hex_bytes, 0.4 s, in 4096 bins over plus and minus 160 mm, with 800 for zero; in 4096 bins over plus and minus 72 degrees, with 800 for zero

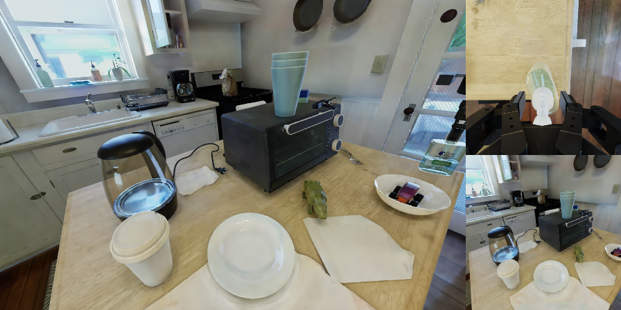R 621 220 466, 0 100 0, 80 0 60, 45. Camera 351, -3 47 88, 100 7 0

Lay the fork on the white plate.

8F47CF4F98087E585057D
